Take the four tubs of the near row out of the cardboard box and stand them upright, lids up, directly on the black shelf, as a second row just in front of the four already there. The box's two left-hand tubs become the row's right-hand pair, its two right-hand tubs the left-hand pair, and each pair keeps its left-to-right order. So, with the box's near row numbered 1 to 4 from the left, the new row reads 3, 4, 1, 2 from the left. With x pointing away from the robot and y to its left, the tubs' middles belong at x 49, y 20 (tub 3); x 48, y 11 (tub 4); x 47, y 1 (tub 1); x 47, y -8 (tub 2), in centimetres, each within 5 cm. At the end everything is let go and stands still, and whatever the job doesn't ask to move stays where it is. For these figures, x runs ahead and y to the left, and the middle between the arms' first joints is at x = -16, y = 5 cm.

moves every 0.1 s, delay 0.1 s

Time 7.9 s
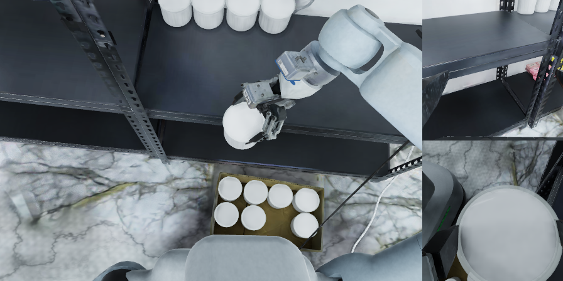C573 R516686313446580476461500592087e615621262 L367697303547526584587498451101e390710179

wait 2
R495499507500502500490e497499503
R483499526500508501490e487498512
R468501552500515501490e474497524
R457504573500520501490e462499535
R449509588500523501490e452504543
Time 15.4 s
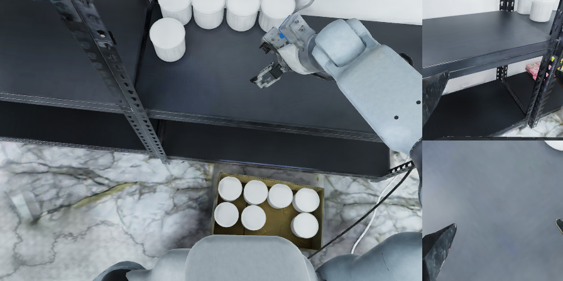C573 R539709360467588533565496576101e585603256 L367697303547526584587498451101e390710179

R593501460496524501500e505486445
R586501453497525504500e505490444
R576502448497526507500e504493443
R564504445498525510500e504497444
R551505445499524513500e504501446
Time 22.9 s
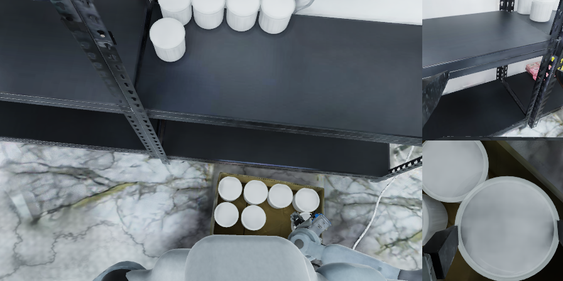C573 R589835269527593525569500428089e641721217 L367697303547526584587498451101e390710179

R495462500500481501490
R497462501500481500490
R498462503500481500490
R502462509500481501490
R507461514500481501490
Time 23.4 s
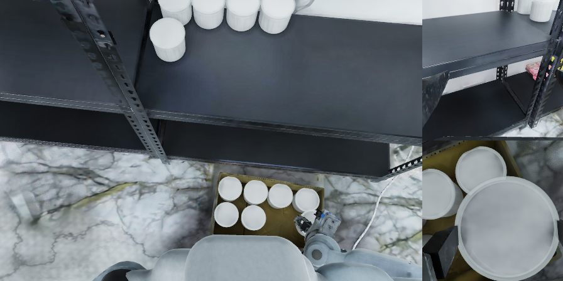C573 R589816269516593532590499456089e649698221 L367697303547526584587498451101e390710179

R514460524501481500490
R518461530501481500490
R521461535501481500490
R522461537501482499490
R514461532502482499490
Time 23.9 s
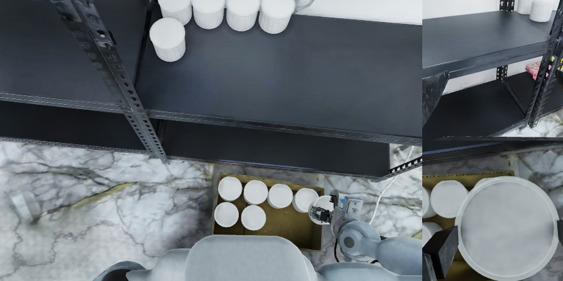C573 R597797280502594534599501489089e648661225 L367697303547526584587498451101e390710179

R505462527502482499490
R496463519501481499490
R492462517501481499490
R487461514501481499490
R483461512501481500490
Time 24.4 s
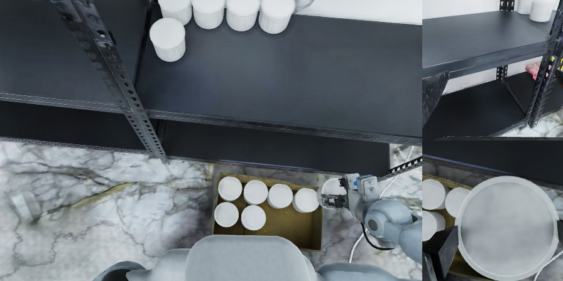C573 R598779290491594534597501523089e638636222 L367697303547526584587498451101e390710179

R480461509501481500490
R480461509501481499490
R474458508501481500490
R471454508502481500490
R469452506502481500490
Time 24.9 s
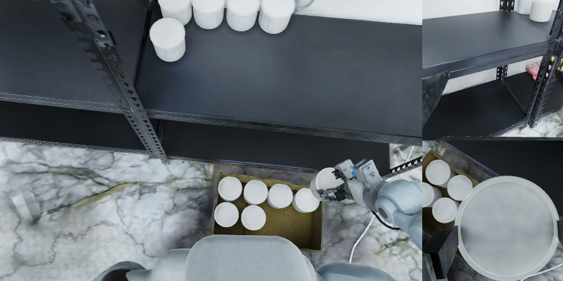C573 R587759294479594528583502555089e628623216 L367697303547526584587498451101e390710179

R467452505502481500490e470473489
R467452506502480500490e468472493
R468453506502480499490
R468453507502481500490
R468453508502481500490e477484498
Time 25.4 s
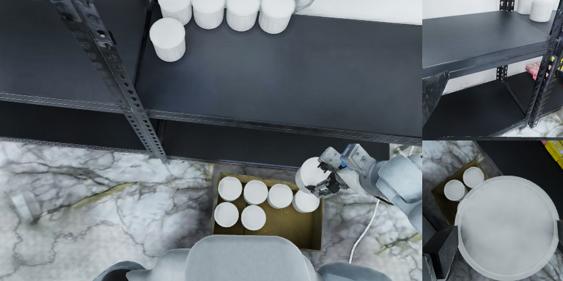C573 R570735296469593520559502581089e615613211 L367697303547526584587498451101e390710179

R469453511503481500490e475482503
R469453512502481500490
R469453514502481500490
R468452517502481500490
R470454522502482500490
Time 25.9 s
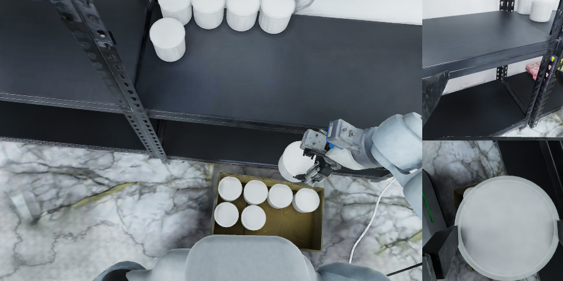C573 R555714300464593510531502595089e608607214 L367697303547526584587498451101e390710179

R472455528502483500490
R476459536501484501490
R479462543501485501490
R484469541501488500490
R486473537501490500490
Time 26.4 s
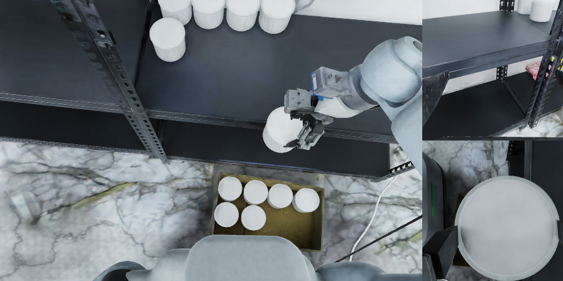C573 R542692316461592498498501600089e601603233 L367697303547526584587498451101e390710179

R492485522501495501490
R497494510
R500499501
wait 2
R499499504501500499490e499500502
R496499515501500497490e494501512
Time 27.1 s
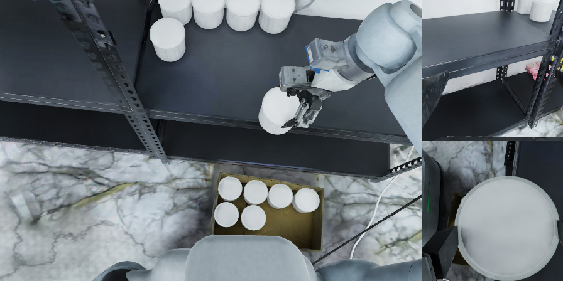C573 R540687324461592496492501600089e596603243 L367697303547526584587498451101e390710179

R490500530502501495490e488503527
R482502543503501494490e482506539
R473503552503501494490e478511549
R463506558503502495490e474518557
R454509560503502498490e472525561
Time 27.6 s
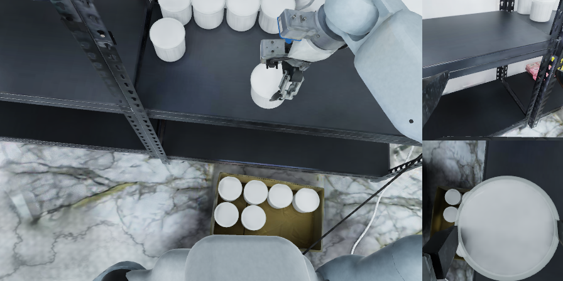C573 R533688343471596501494498600089e590607260 L367697303547526584587498451101e390710179

R447513559503502500490e470532561
R445517555501504502490e470539559
R444520549499506505490e470544555
R448523542498507506490e473546547
R455524535497507506490e475545539
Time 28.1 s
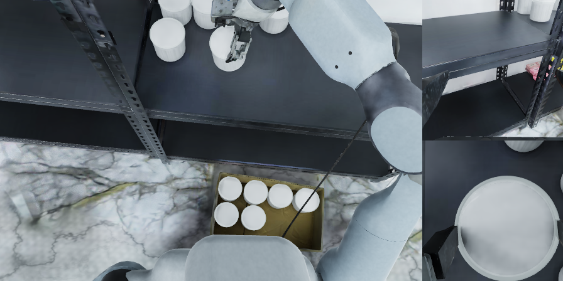C573 R509696371471595505502495600089e577624288 L367697303547526584587498451101e390710179

R463522526496507507490e479539530
R474518519497506506490e485530520
R486511512498504503490e491519511
R493503504e496508505
R497499501
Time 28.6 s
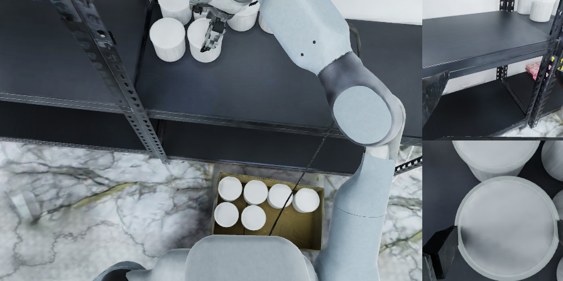C573 R496705382464593504511500599089e569639301 L367697303547526584587498451101e390710179

hold
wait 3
R499503499
R500505499
R500506499
R501506500
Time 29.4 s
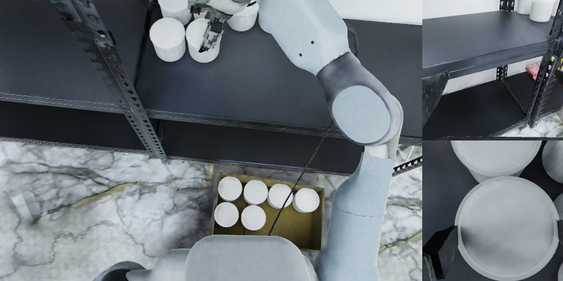C573 R495706382464593504511500599089e569640301 L367697303547526584587498451101e390710179

R501506500
R500506500e498495497
R500506500e497494497
R503506501
R502507500
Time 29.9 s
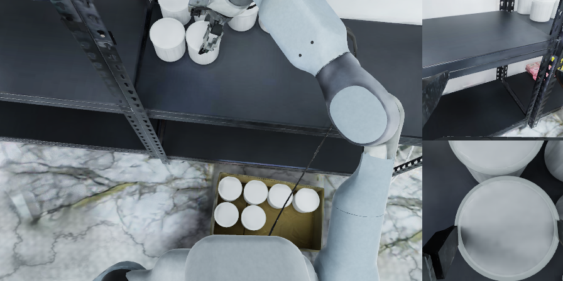C573 R495708382463593504512501599089e568639301 L367697303547526584587498451101e390710179

R500500500
R500500500
hold
hold
hold
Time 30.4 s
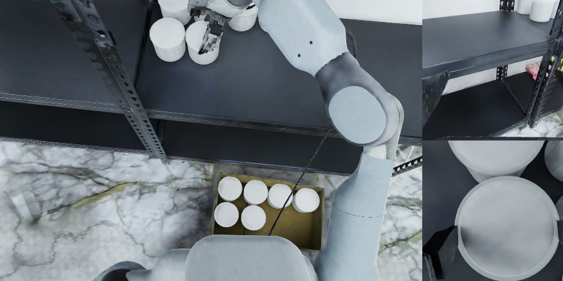C573 R495708382463593504512501599089e568639301 L367697303547526584587498451101e390710179

R501501500500500500514
R501501500500500500513
R500501500500500500511
hold
hold
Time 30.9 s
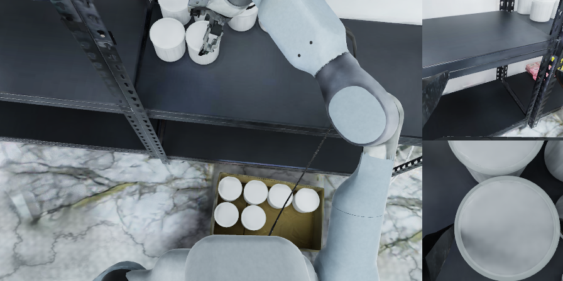C573 R495709382463593504512501599100e568639301 L367697303547526584587498451101e390710179

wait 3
R500489500
R500478500
R503470493502501505500
R505468484503501510500
R508478470501498508500
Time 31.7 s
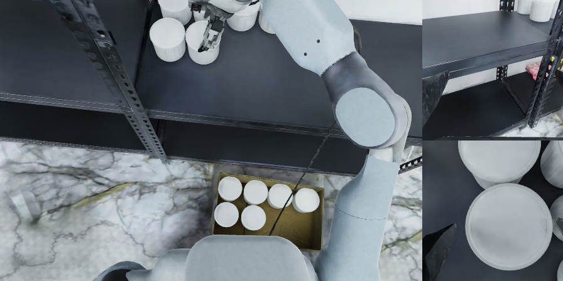C573 R495701380459591506513500599101e571635298 L367697303547526584587498451101e390710179

R504489462499496503500e528477478
R502494460499496501500e520476477
R508498463501497501500
R509501463500497501500
R506503460499497501500e520482476
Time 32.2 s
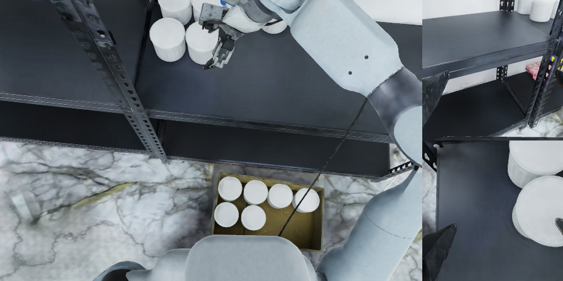C573 R498696366453588505509499600101e587627289 L367697303547526584587498451101e390710179

R505502460500497502500e516480474
R510504463501497501500
R509505463500497501500
R506505461499497501500e513485475
R506505461500497501500e509483473
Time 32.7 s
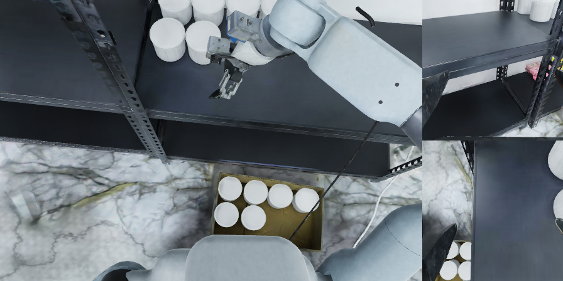C573 R500698345449586502503500600101e598620277 L367697303547526584587498451101e390710179

R509507464501497500500
R508508463500497501500
R507509463499497502500e513492477
R506510463499497502500e510491476
R508514466500498501500
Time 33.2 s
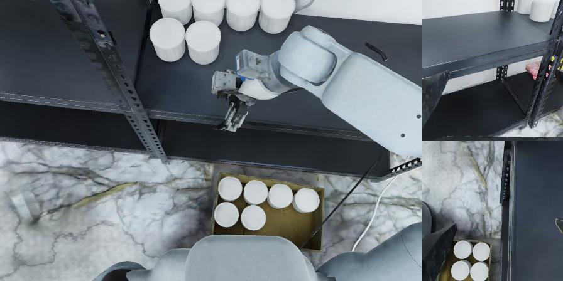C573 R502701328446584499499500600101e604616266 L367697303547526584587498451101e390710179

R507516465
R506517465500498501500
R505521469500503499500e504493481
R505526474499509497500e496488480
R507529474500510495500
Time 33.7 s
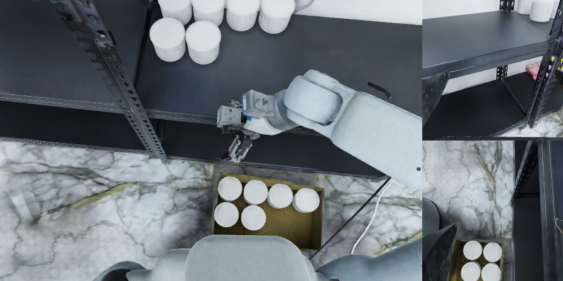C573 R504710312445584501502500600101e609614257 L367697303547526584587498451101e390710179

R508533479500510495500
R507535483499509496500
R507537486499509496500e481489499
R506537489499510496500e476488503
R509538492499510495500
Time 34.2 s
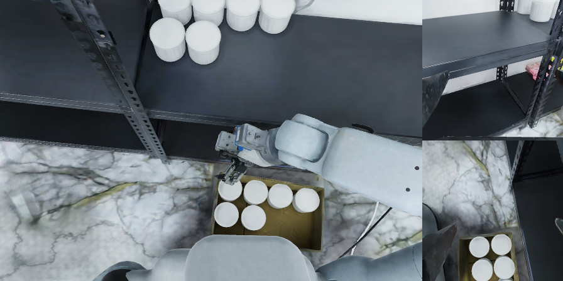C573 R506725304451586510519500598101e605611253 L367697303547526584587498451101e390710179

R507537492498510496500
R506538493498510496500
R506538494498510496500
R507538494498510496500
R507538495497510497500
